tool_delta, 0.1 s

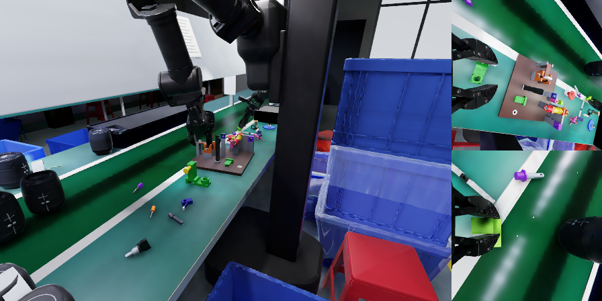R 116 500 1694, -50 86 -6, -11 0 99, 32. L -102 341 913, 1 82 57, 100 0 -1, 44. Camera 533, 0 38 92, 100 0 0

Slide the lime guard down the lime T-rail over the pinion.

R500500500500499500468 L500500500500500500502
